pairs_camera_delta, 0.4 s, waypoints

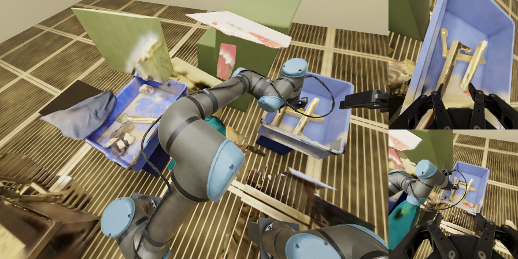R 441 -59 369, 16 0 99, 98 12 -16, 87. L 492 -101 734, 48 35 80, 86 2 -52, 66. Camera 767, -9 -49 -87

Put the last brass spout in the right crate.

L: position x=-136 y=+6 z=-44 rotation rx=-2.0 ry=-18.2 rz=-9.8 grip=-1
